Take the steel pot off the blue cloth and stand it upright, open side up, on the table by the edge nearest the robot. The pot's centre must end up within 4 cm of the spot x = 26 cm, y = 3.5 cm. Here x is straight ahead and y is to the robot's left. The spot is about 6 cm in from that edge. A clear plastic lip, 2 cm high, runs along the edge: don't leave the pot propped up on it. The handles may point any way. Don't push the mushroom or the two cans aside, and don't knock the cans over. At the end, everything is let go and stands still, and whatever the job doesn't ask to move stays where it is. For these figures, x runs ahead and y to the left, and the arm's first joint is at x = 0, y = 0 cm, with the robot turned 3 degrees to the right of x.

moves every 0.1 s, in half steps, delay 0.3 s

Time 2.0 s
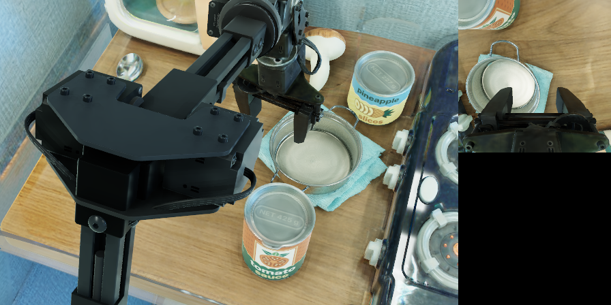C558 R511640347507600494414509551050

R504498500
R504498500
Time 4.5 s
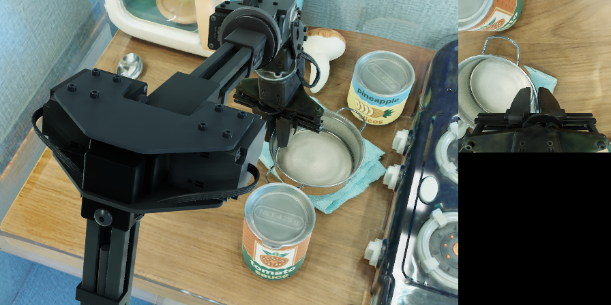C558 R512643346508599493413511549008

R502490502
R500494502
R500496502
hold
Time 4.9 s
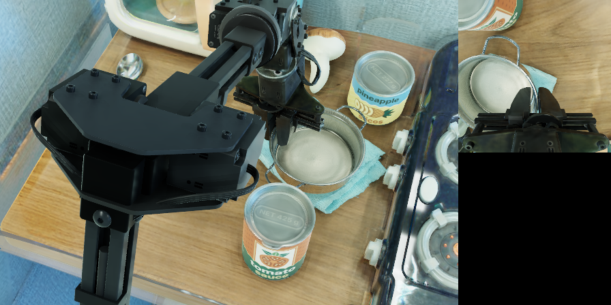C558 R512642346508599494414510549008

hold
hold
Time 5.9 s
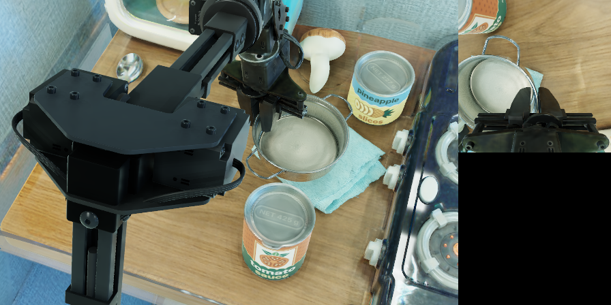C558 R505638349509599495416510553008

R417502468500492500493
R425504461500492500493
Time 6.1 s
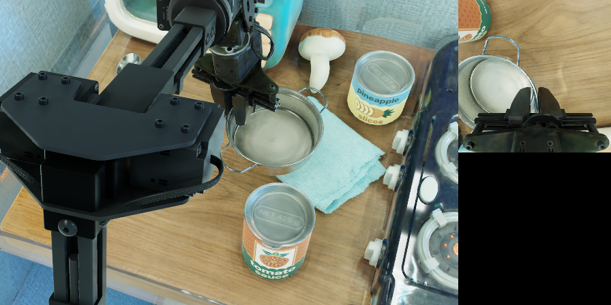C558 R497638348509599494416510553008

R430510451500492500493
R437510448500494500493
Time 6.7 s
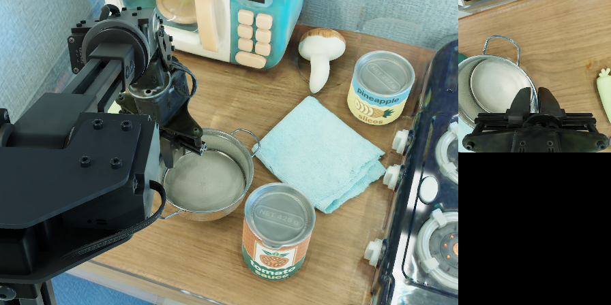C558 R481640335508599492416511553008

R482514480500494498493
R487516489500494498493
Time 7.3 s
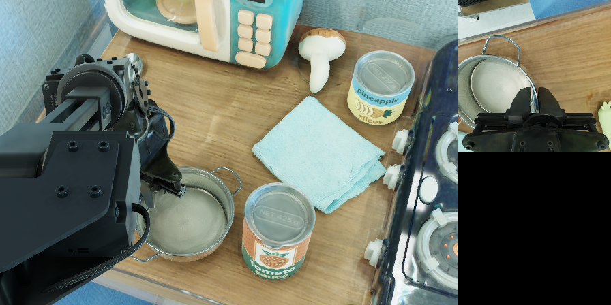C558 R478644328508599493416511553008

R491522491496494500493
R488520495
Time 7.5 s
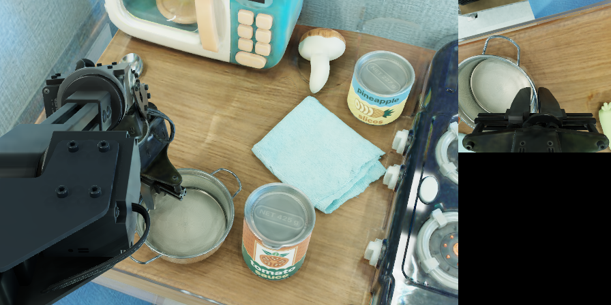C558 R478645328508600495416510553008

R488522495
R489520493
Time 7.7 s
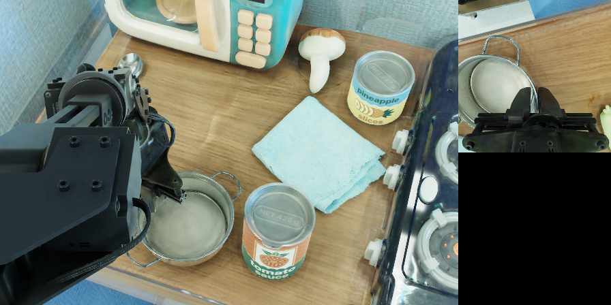C558 R478646328508599494416510553008

R491514493
R490510495
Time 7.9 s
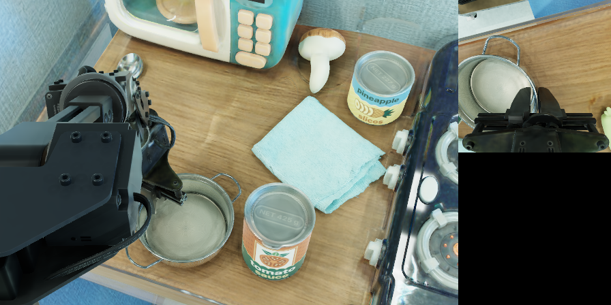C558 R478648328508599494416510553008

R490508497
R490508495
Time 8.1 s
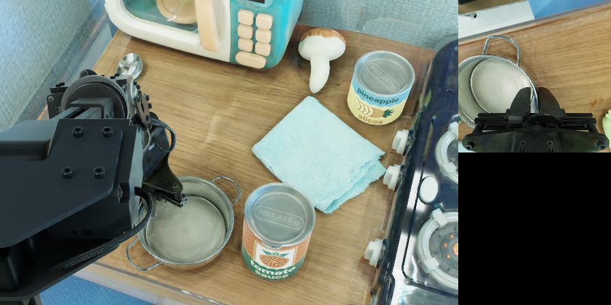C558 R478648328508599494416510553008

R490508495
R492506495
R494504497
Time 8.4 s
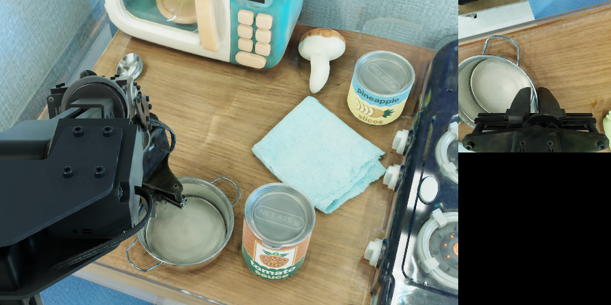C558 R478649328508599494415510552008

hold
R498502500500500500518
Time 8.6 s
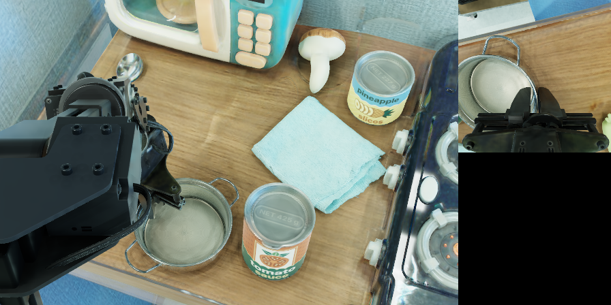C558 R478649327509599493415511551008

R498502500500500500518
R498500500500500500514
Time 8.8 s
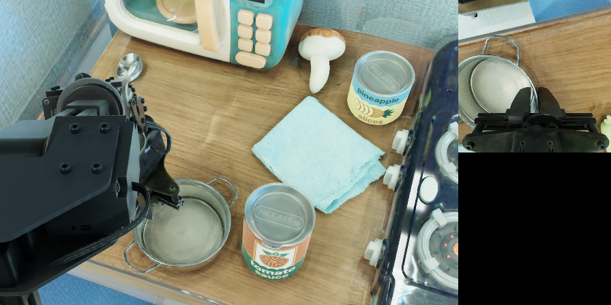C558 R477649327509599493415511551008

R500500498
hold
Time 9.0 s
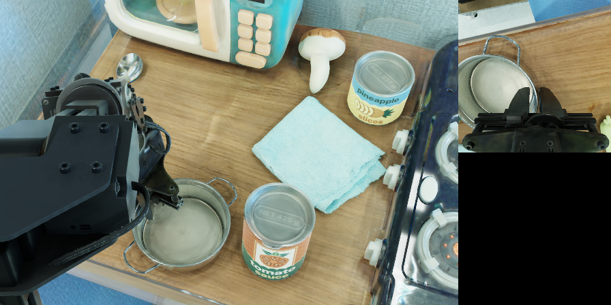C558 R477649327509599494415511551023

hold
hold
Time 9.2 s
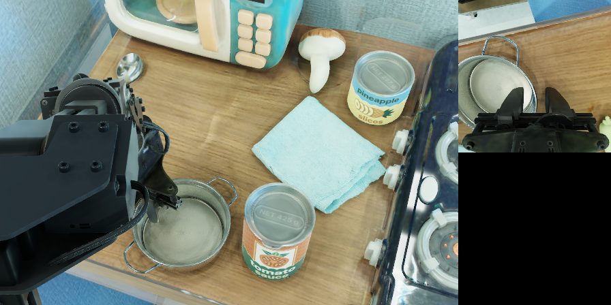C558 R477649327509599493414511551024

R500478502
R498456502
R498432504502500500513
R495414508504500500513
R495414512506500501520
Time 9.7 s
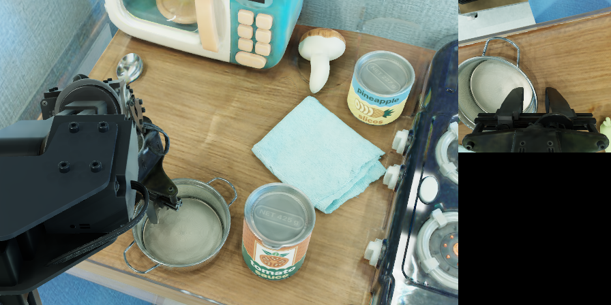C558 R477648326509599491415512551024

R495424508506500501514
R497452506504498502507
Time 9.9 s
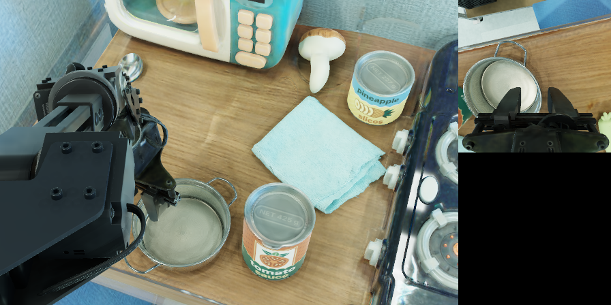C558 R477640326510599491415513551036

R498478504
R498492502
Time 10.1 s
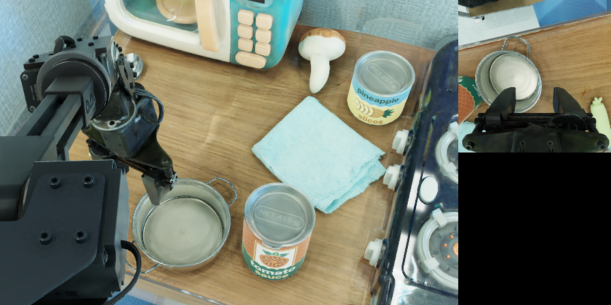C558 R477634327510599492415513552049

R498492500
R498492500
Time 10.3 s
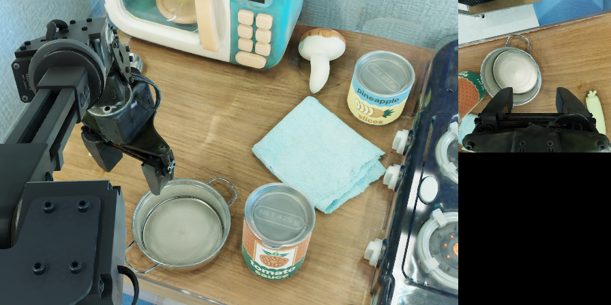C558 R477632328510599493415512551049

R498494502
R500496502
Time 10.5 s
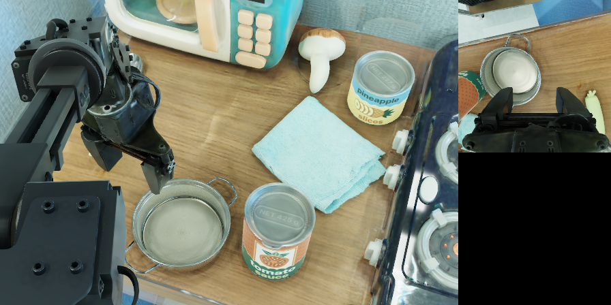C558 R477632327510599493415512551049

hold
hold
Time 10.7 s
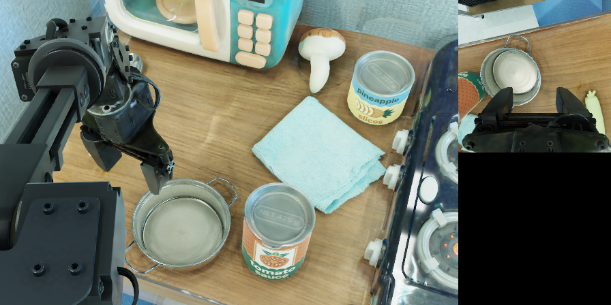C558 R477631327509599493415512551049

hold
hold
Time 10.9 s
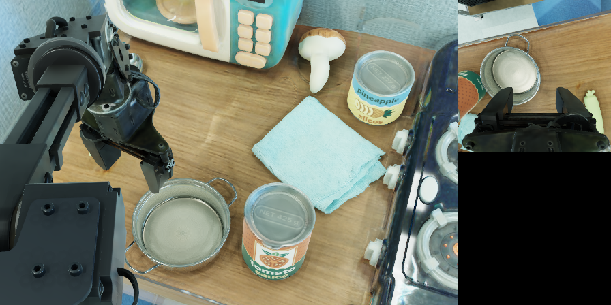C558 R476631328509599493415512551049

hold
hold
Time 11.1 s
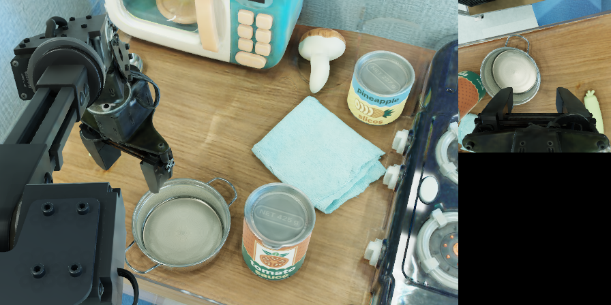C558 R476631328509599493415511551049

hold
hold
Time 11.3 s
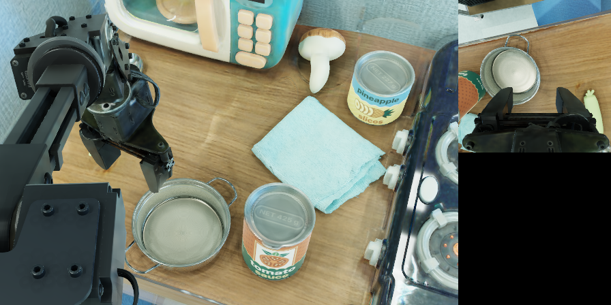C558 R476631328509599493415511551049

hold
hold
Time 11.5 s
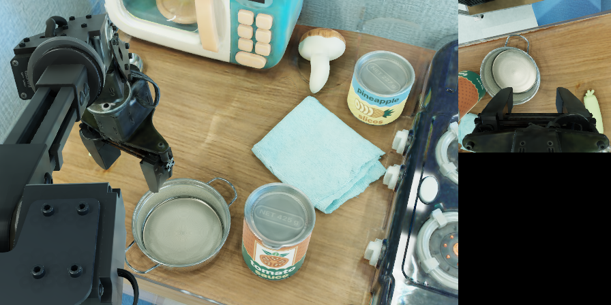C558 R476631328509599493415511551049

hold
hold
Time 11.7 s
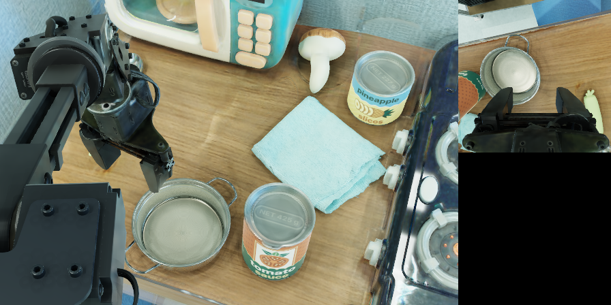C558 R476631328509599493415511551049

hold
hold
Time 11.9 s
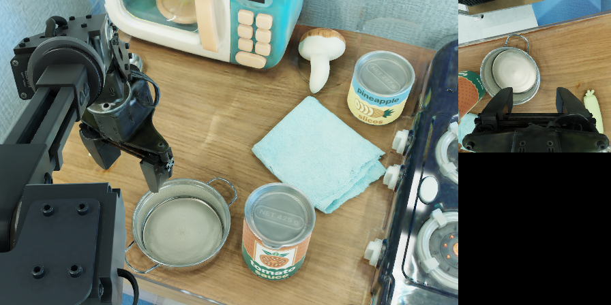C558 R476631328509599493415511551049

done
